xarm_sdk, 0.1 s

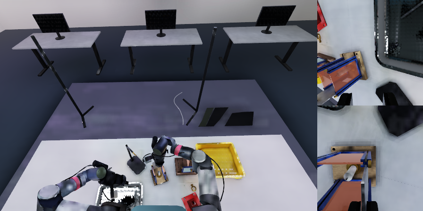R 400 29 191, -5 16 -99, 95 31 0, 3. L 240 244 210, 1 -57 -82, 0 82 -57, 29. Camera -84 -27 1337, 69 3 -73, 1 -100 -3
right.set_servo_cartesian([400.0, 29.1, 191.2, 179.9, -9.8, 108.2])
right.set_gripper_position(55)
left.set_servo_cartesian([239.5, 244.0, 210.1, -145.0, 0.3, -180.0])
left.set_gripper_position(547)

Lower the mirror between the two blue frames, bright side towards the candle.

right.set_servo_cartesian([400.8, 28.9, 181.4, 179.9, -9.7, 108.2])
right.set_gripper_position(0)
left.set_servo_cartesian([239.7, 244.0, 210.2, -145.1, 0.4, -180.0])
left.set_gripper_position(553)
